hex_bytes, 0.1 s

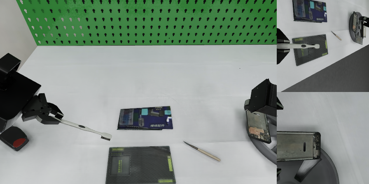R 441 480 374, 12 91 39, 93 4 -37, 96. L -222 380 277, 79 61 -13, -16 0 -99, 10. Camera 580, 0 71 71, 100 -1 0

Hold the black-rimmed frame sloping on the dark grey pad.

80981F80E7FA8057F21C68087FD8037FE7FD809F90
